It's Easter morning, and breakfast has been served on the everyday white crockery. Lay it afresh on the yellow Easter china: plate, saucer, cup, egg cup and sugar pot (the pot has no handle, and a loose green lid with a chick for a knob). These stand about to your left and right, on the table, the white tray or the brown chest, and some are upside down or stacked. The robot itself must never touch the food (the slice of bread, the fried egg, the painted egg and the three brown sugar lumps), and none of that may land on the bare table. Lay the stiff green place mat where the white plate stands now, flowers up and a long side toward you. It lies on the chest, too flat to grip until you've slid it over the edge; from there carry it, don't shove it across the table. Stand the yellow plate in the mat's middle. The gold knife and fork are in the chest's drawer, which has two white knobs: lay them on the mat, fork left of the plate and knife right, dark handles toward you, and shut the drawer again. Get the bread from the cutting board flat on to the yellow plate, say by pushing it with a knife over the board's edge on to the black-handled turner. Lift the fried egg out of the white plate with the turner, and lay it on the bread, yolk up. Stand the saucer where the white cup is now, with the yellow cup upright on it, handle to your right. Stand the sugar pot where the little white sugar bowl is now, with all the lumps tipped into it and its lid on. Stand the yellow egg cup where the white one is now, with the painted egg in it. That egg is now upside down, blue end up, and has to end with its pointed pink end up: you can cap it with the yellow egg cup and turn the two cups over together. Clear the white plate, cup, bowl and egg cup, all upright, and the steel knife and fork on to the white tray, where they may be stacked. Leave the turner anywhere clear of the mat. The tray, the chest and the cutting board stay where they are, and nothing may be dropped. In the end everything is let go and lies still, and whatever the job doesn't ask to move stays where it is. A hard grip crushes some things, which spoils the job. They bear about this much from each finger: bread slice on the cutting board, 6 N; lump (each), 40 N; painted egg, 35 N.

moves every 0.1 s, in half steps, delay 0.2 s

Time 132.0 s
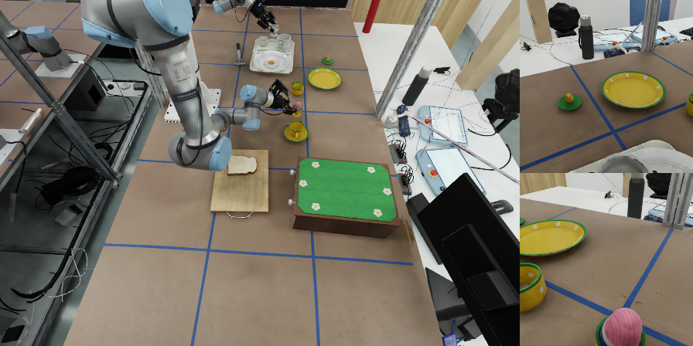C555 R538733519573557537545500410070 L521708659572557461453500412052

R543376375497514514481 L498628628500490500490
R579406347497518516500 L499630586500494500490
R600442328495520518500 L499626548
R611466317495522520500 L499622524
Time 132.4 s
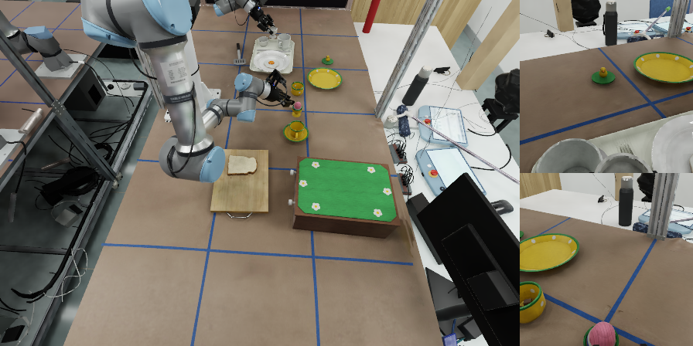C555 R538716508572560533541502409039 L521724678574557466458500409052

R617482311495522522500 L499602510
R621490306495522522500 L500584502
R620494304497522522500 L500556498
R622498302495524522500 L500534496
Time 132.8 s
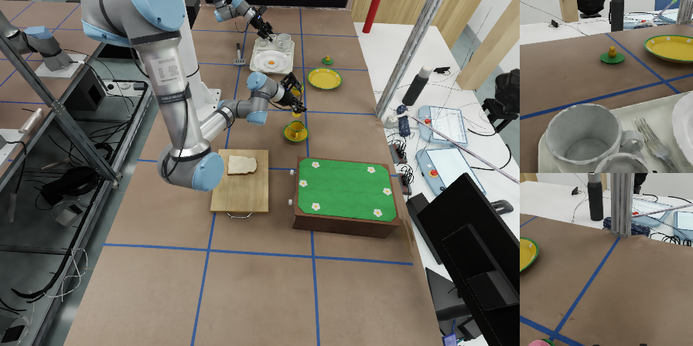C555 R552711487569567526533503406039 L521737682575557466459500409052

R622498300497524522500 L500518496
R622498300495524522500 L500508496
R622498300495524522500 L502504496
R622496302497522522500
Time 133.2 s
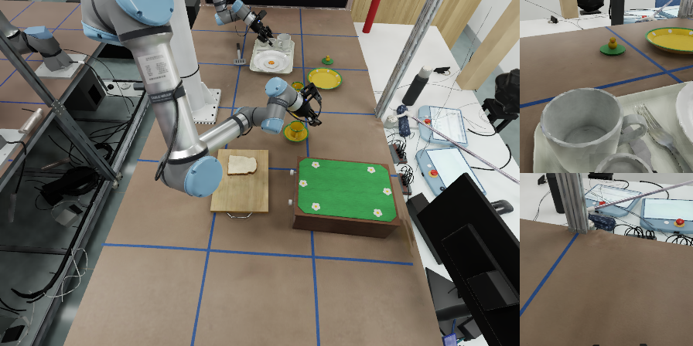C555 R566711464565574519523504403039 L521742682575557466459500409052

R622494304497522520500
R622494304497522520500
R623494306497522520500
R623494306497522520500
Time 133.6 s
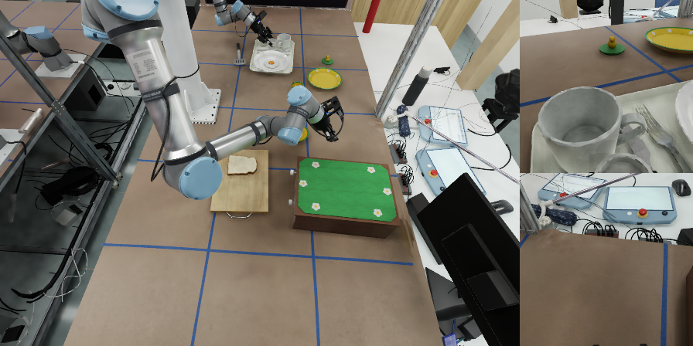C555 R581711440559580511514504401039 L521742681575557466459500409052

R623494306497522522500
R623492306497522522500
R620492304495522522500
R620492304495522522500
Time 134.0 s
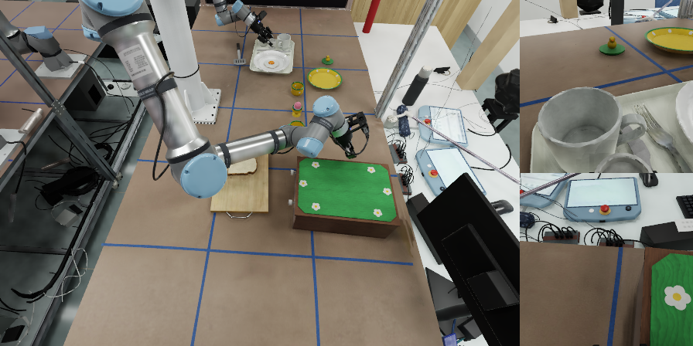C555 R596711417553585505504503400039 L521742681575557466459500409052

R613492315497522520500
R608492327497520518500
R586492361499516514500
R568492390499512512500
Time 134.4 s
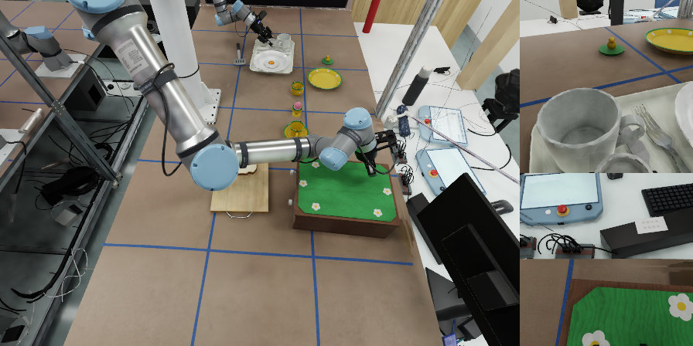C555 R610711395545589499495501400039 L521742681575557466459499409052

R544494427498508508500
R527494454498504504500
R515496475
R509496487
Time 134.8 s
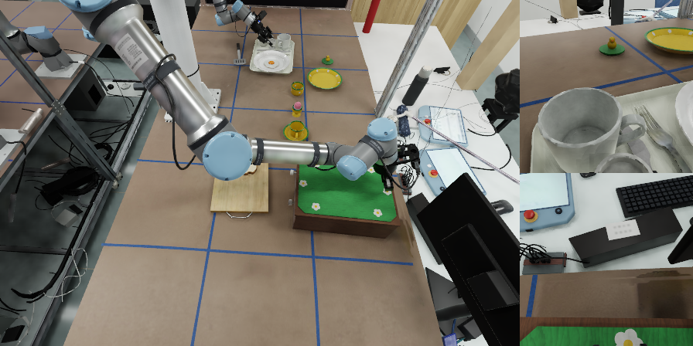C555 R618710382541591496490500400039 L521742681575557466459500409052

R506496494
R504496496
R502496496
hold
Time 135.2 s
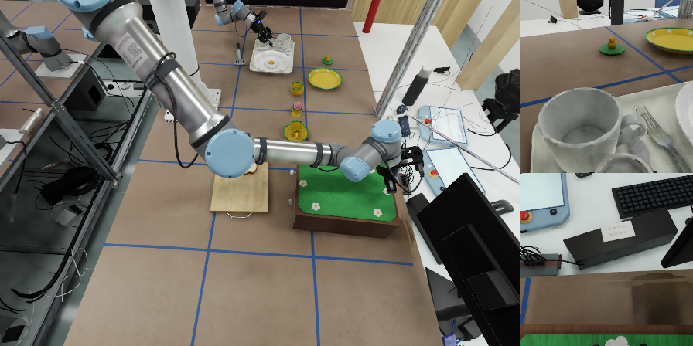C555 R619710381540591496490500401039 L521742681575557466459500409052

hold
hold
hold
hold
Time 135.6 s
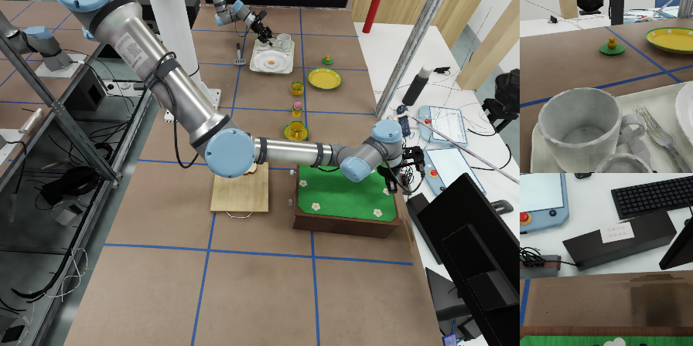C555 R619710381541591496490500401039 L521742681575557466459500409052

L500500500500500500514
L500500500500500500513
R514510497 L500500500500500500513
R528518496 L500500500500500500513
R544528493 L482488507500500500510
